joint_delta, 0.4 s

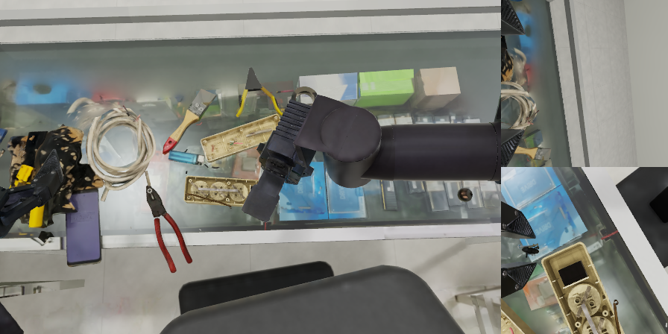R joints -58 -37 94 -110 31 22 76, 326 -74 23, 0 0 -100, 57 82 0, 29. L joints 19 8 28 -154 -15 68 -55, 383 333 236, 80 -21 -56, -27 -96 -3, 103. Camera 155 13 867, 22 -3 -97, -14 -99 0

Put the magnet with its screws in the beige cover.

R504502505510503492491501
